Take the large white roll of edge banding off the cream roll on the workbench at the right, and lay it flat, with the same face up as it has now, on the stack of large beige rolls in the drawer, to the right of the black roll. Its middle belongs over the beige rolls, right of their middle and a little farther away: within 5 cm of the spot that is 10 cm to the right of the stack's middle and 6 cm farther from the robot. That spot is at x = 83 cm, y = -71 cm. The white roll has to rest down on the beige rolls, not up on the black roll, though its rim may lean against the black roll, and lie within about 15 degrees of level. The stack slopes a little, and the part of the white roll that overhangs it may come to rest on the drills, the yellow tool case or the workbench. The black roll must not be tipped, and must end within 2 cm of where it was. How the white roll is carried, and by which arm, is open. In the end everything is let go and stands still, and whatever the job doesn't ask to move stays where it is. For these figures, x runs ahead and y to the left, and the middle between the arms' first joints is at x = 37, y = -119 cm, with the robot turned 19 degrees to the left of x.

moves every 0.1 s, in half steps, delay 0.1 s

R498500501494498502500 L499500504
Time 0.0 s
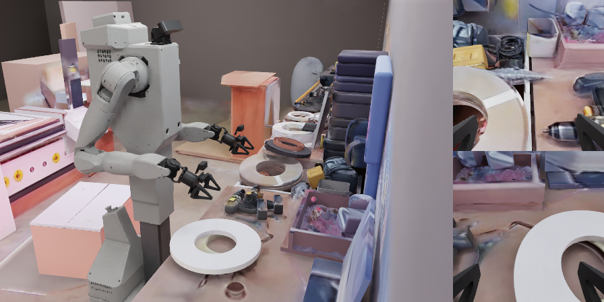C519 R486680630587539469466502406089e339665689 L531675742587536466464499407089e380666793

R496498495487496505500 L500500511
R490500497472490510493 L497498522
R489500498462486514493 L494500536
R484500497454484519486 L490500548
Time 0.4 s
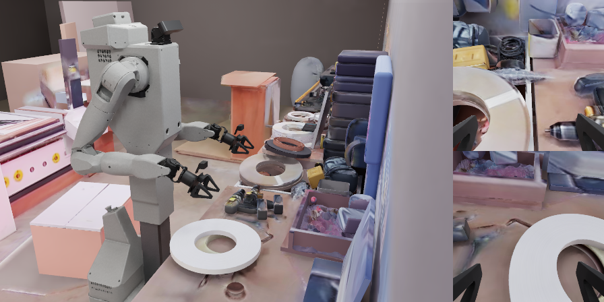C519 R486681631587540469472488405084e337664684 L530674745587535466464499407089e379665795

R487498494465488515490 L492502531
R488498496463486516495 L492502535501500502500
R490498497468490512500 L495502521
R489498500462484514490 L494498543
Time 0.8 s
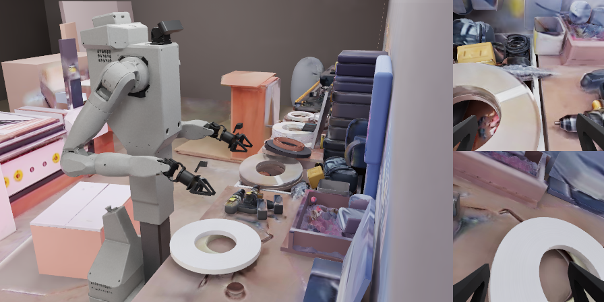C519 R483681632585541468486458410071e330661670 L529674752587536466464498407089e376663799

R490498495466488512490 L495502532
R488498496459484517495 L490500548503498501500
R490496495464488513500 L493500528
R487496498452480520490 L491500546e488484530
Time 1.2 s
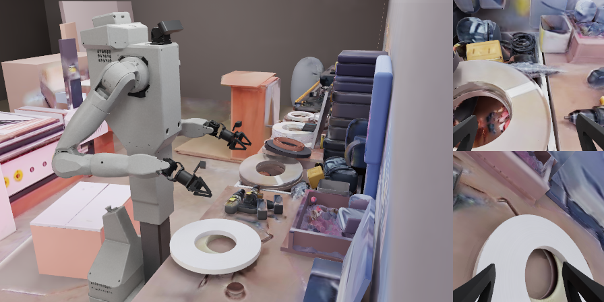C519 R481682633584542467501437422061e327657656 L527674760587537467465499406089e374661803

R482498498438474527490 L488500560e483480536
R475500503426466531485e493440352 L484500578503500503500
R468502499421464533491e497430346 L484502578
R448508502424466530490e481422373 L482500568
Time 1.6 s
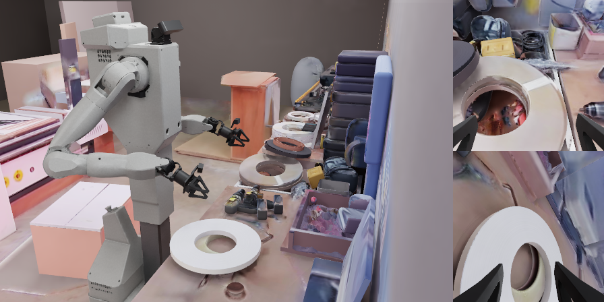C519 R477683634583544465519420444044e324650642 L526673771587537468465500406089e371658808

R429514505428468524495e466418402 L483502570
R404526505445476514495e437416451 L484502572501500504500e477482508
R383546513466484506500e417418494 L484504572e480486503
R380558499480492492500e413430530 L486504567
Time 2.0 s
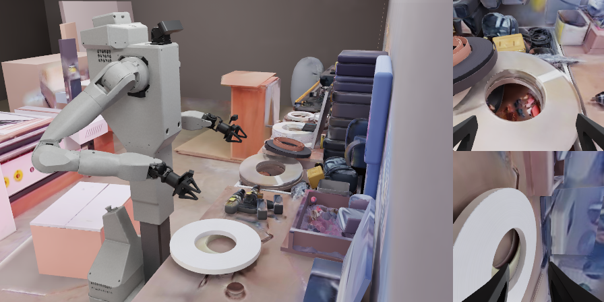C519 R464686635584539463534408482034e317638628 L523672787586538467464500407089e367653814

R379568485484494487500e420436538 L483508559
R387582452486496480500e438450533 L486508550
R397590433487496475500e459470528 L491506544501498504500e491502482
R418594415487498477500 L493504528e496510472
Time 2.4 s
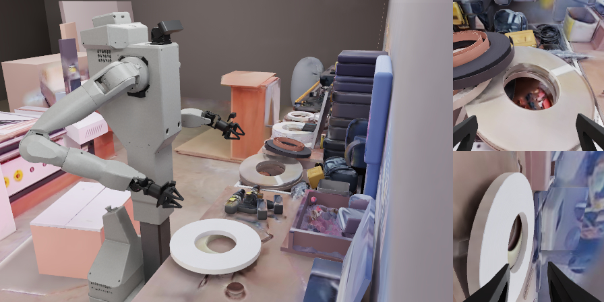C519 R448695631590525464523403490034e308630632 L521672796586539467464500407089e365651815

R443586408489498476500 L495504521
R472558417489498476500 L498504507
R483546430491498480500 L499504504
R489530453494498485500 L501502504e503514467
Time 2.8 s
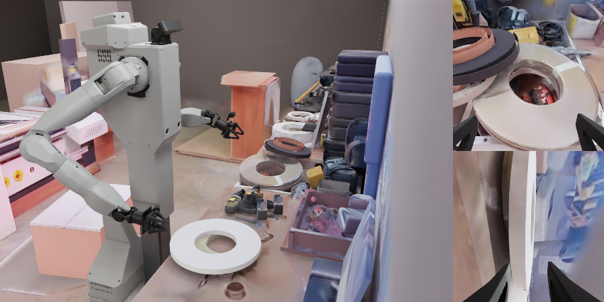C519 R435712614594506466506400499034e308632635 L520673799586540468465500406089e364652811

R495518468497500491500 L501502504e503516463
R498508484498500494500 L503502503
R502500495e501512519 L499504498
R505496496e500510517
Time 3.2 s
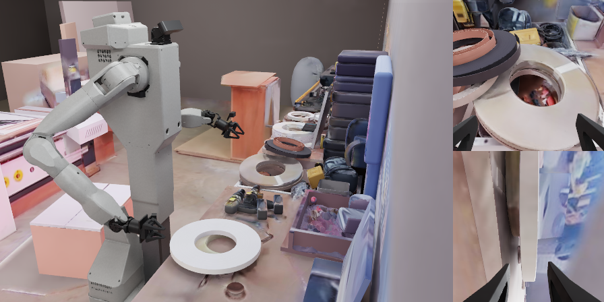C519 R434715611594502466502400500034e310635636 L520672799586539468466500406089e365654808

R504496499
hold
hold
hold
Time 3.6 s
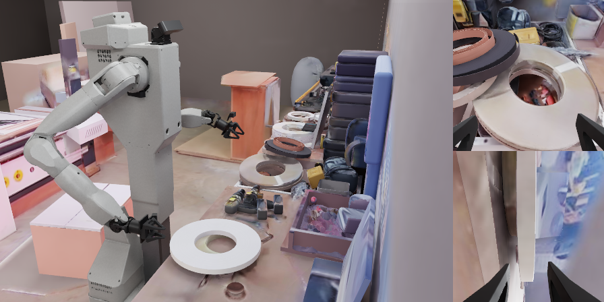C519 R435714610594501466501400500034e310636638 L520673799586540468465500406089e365654808

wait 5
R508500497
R515500494
R533500490
R544500486e521530516
R547500483e524532519
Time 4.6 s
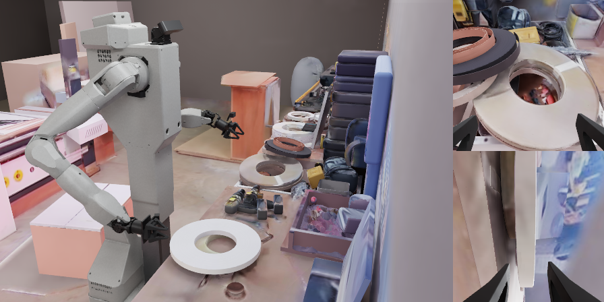C519 R439714609594502466502400500034e311638638 L520673799586540468465500406089e365654808

R544500486
R539502486
R535500485
R531500486
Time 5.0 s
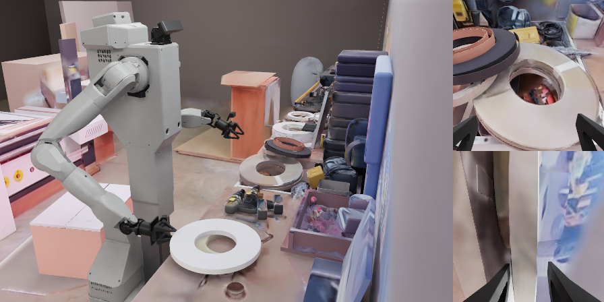C519 R447714606594501466501400500034e316643640 L520673799586540468465500406089e365654808

R528500490e516520509
R528500490e517520511
R527502492
R526502490
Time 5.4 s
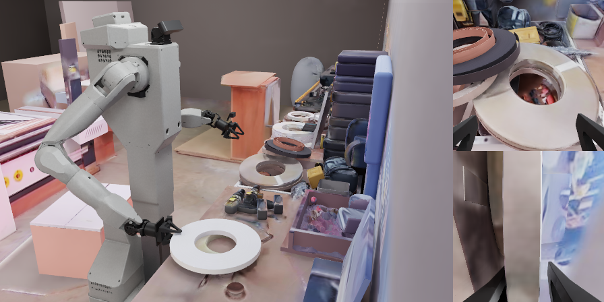C519 R453714604594501466501400500034e319646640 L520673799586540468465500406089e365654808

R526500488
R518500491
R513500495
R506502500500500500466
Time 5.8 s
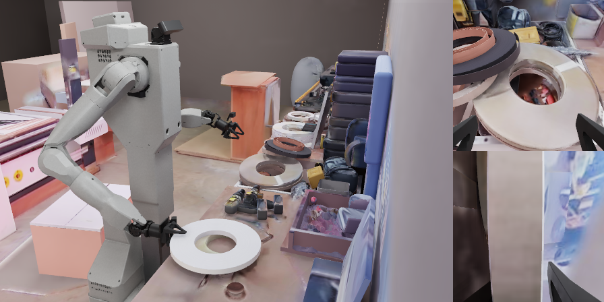C519 R457714602594500465501400500034e322648640 L520673799586540468465500406089e365654808

R503502501500500500466e501504508
R500494500499500498478
R499498504500500500478
R501498504499500498478
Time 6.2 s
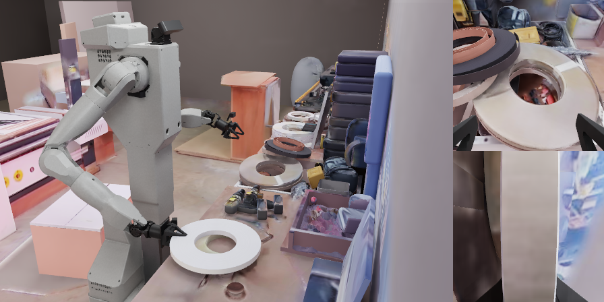C519 R457715602594502465502400500022e322649641 L520673799586540468465500406089e365654808

R503496503
R501496502
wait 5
R501490502
R501484502
R503464501
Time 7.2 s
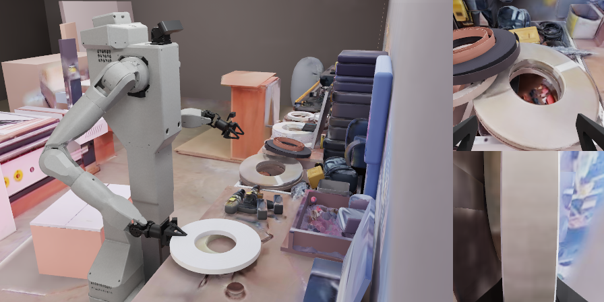C519 R457715602594502465502400500022e322649641 L520673799586540468465500406089e365654808

R504448499
R503428497
R503414497
R507408495495498493490
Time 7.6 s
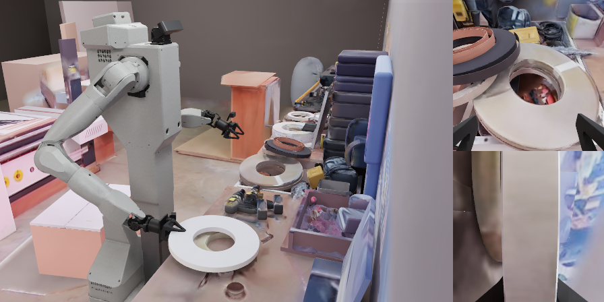C519 R456710603593508465507400497022e318645640 L520673799586540468465500406089e365654808

R511404494493498488490
R516410492492498484490
R520416491491500482490
R521428488491500482490
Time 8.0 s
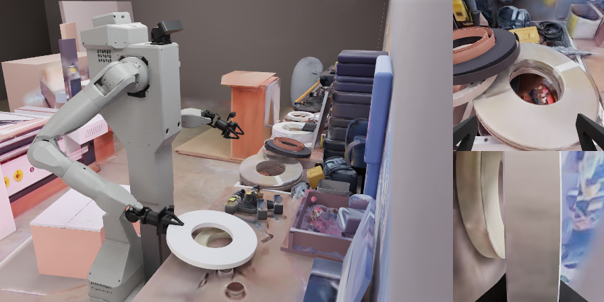C519 R454704604593512466511401495023e313640638 L520673799586540468465500406089e365654808

R519434489491500480490
R521438488491500480490
R520436486491500480490
R520438486491500480490
R521438488491500480490
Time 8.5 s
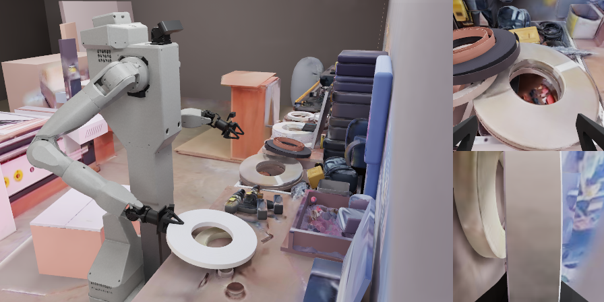C519 R454703604593512466511401495023e313639637 L520673799586540468465500406089e365654808

R517444489491500482490
R517452494493498486490
R511468496497498491490
R506490498
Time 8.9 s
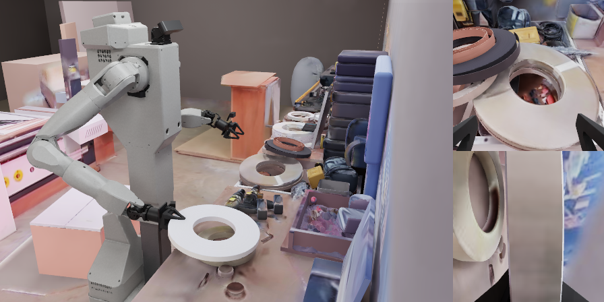C519 R457695603594503466503400499023e314640637 L520673799586540468465500406089e365654808

R498504501
R496508501
R496506501
R497504499
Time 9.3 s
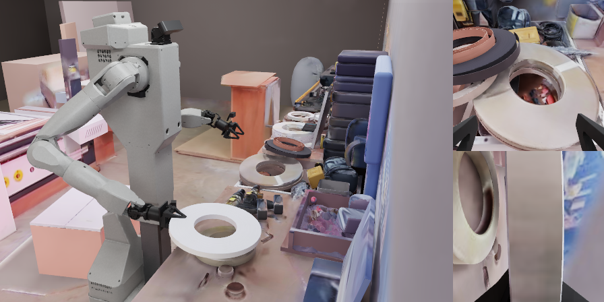C519 R457696603594503466503400499023e314640636 L520673799586540468465500406089e365654808

hold
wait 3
R506498511500498500490
R511498524500496500490
R526494552498488501490
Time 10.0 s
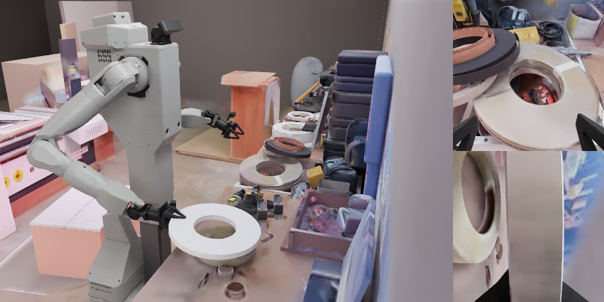C519 R457696603594504466503400499023e314640636 L520673799586540468465500406089e365654808

R541488577499482498490
R557478603499476498490
R565472615499474496490
R569470619498472494490
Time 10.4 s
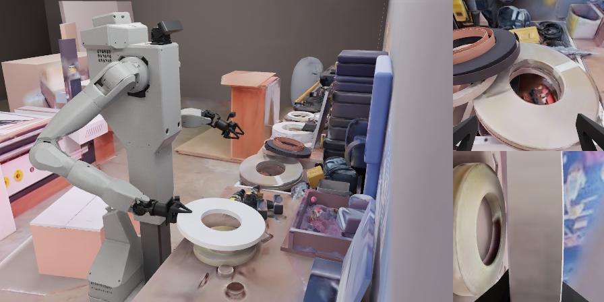C519 R463697619597506477506400499023e316641636 L520673799586540468465500406089e365654808

R569470618498472494490
R569472618499474496490
R569474618501476497490
R571476619501480497490
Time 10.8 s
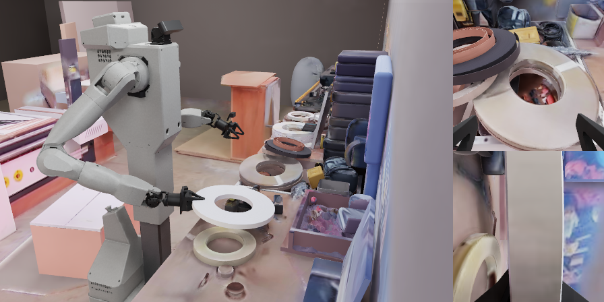C519 R477694646600505498506400501023e324648635 L520673799586540468465500406089e365654808

R572476621502482495490
R574476622502486495490
R576476619502488495490
R576480619502490495490
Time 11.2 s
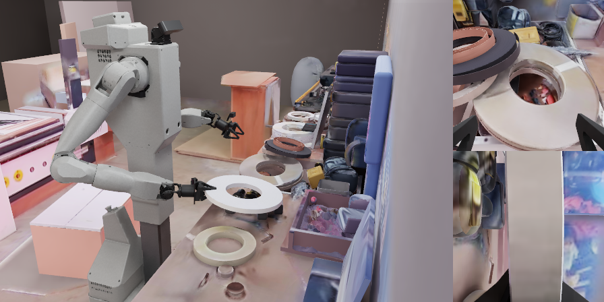C519 R487693666599505509505400501023e333656639 L520673799586540468465500406089e365654808

R574484620504490494490
R573484624505490496490
R574482626503490497490
R575478628503490497490e584542554
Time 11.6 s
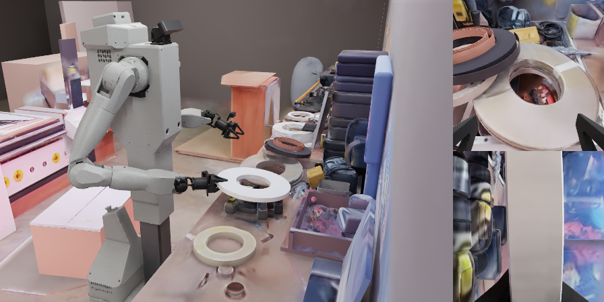C519 R500693689599505516505400501023e346665649 L520673799586540468465500406089e365654808

R575476628505490496490
R573480623505492496490
R571484619506494493490
R546484579505496496490e559516532 Le497500499
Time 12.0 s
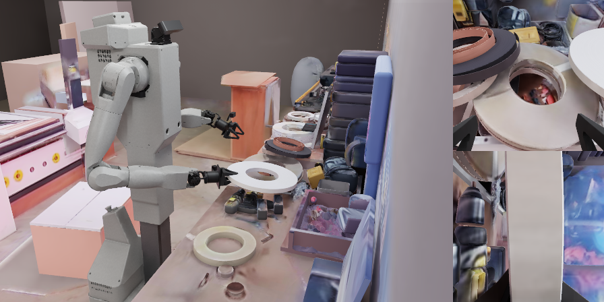C519 R513694710597505522505400501023e360672658 L520673799586540468465500406089e365654808

R541488577507496495490
R526484548504498494490e541506508 Le499500498
R519484529e535504491 Le499500498
R529484555503496497490
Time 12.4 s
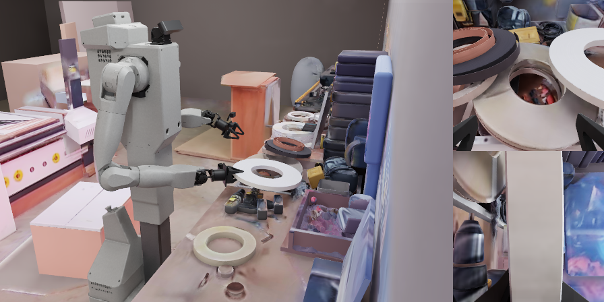C519 R519696719597505522506400498023e370674663 L520673799586540468465500406089e365654808

R525484551502496495490e541506508 Le498498501
R530486566504496494490
R517478551504496492490e536504510 Le498498501
R526484559504498494490
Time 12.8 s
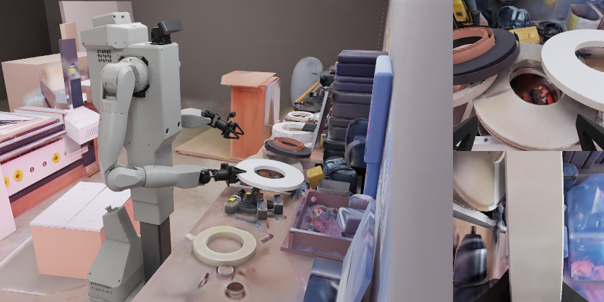C519 R523698724597505523505400498023e376675662 L520673799586540468465500406089e365654808

R519480546504498494490e535502508 Le498500501
R517480541504498494490
R514476539502496493490
R512476534502496493490
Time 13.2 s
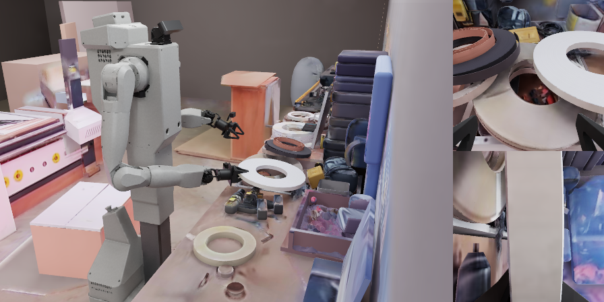C519 R526699728597505522506400496023e381675664 L520673799586540468465500406089e365654808

R506476534502496495490
R501474532502496495490
R500474530502496495490
R500474530502496495490
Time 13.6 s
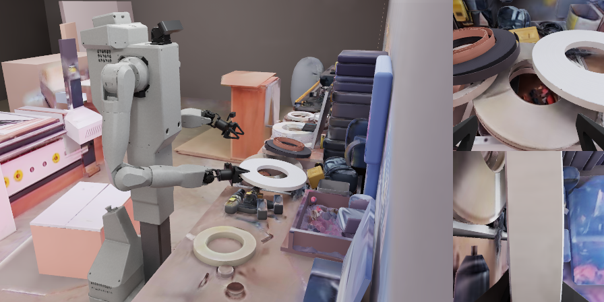C519 R527699729597504522505400496023e382675664 L520673799586540468465500406089e365654808

R501476525502496495490
R502480516
R502488506
R501496497
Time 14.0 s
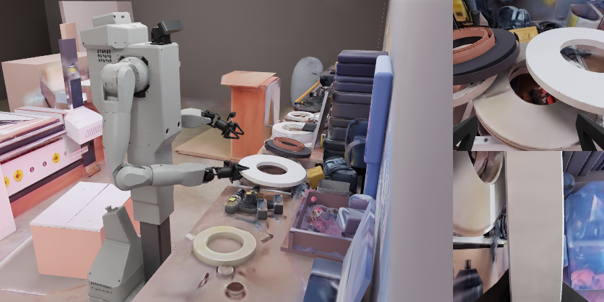C519 R527696733597502525503400495023e382675665 L520673799586540468465500406089e365654808

hold
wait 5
R501510502
R504518505
R504516505e513500495 Le499500498
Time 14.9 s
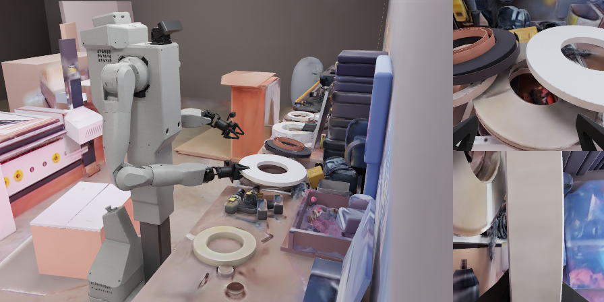C519 R527697733597501524503400495023e383675666 L520673799586540468465500406089e365654808

R507528508
R512534509
R513538506
R508540505
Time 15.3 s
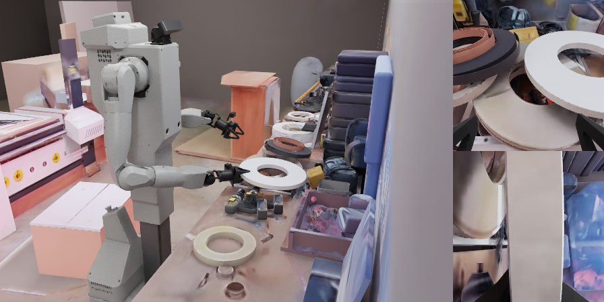C519 R528703734597502524503400496023e385675666 L520673799586540468465500406089e365654808

R504534505
R503532503
R503530501
R501528502
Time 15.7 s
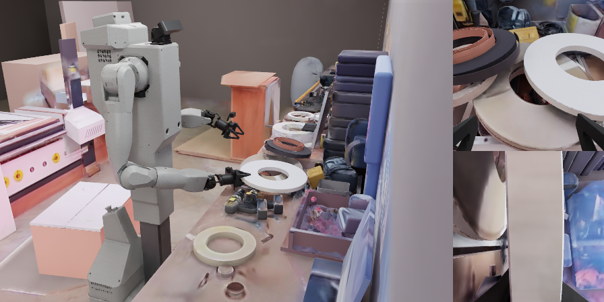C519 R529707734597499524500400495023e387675669 L520673799586540468465500406089e365654808

R499526503498500507490
R498524501498500507490
R498522501498500507490
R498522501498500507490
R498522501498500507490
R498522501498500507490
R498522501498500507490
R498520501498500507490
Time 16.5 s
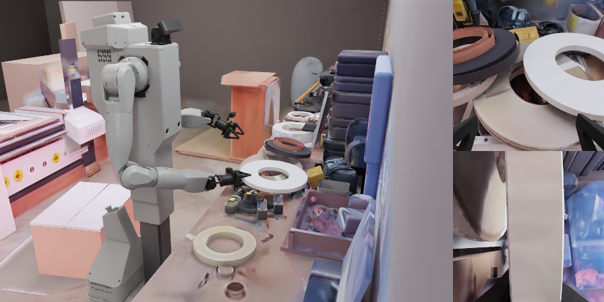C519 R529707734597498524500400495023e387675669 L520673799586540468465500406089e365654808

R497518499
R497516499
R497516499498500505530
R497514499499500504530
